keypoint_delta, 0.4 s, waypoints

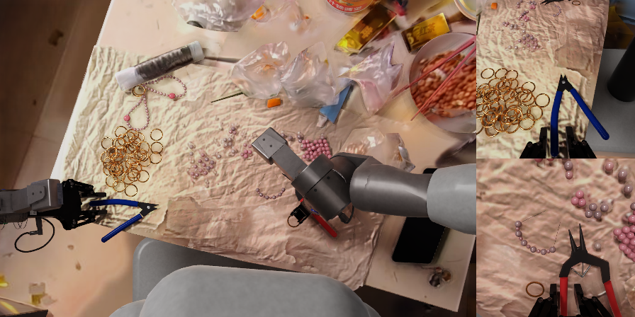R 133 1264 141, 1 100 -1, 76 0 65, 22. L -256 1259 145, 81 57 9, 11 0 -99, 24. Camera 1277, 0 98 18, 100 0 0

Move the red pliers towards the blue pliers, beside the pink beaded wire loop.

R499503500516499515483499487 L500500500501500495500500504
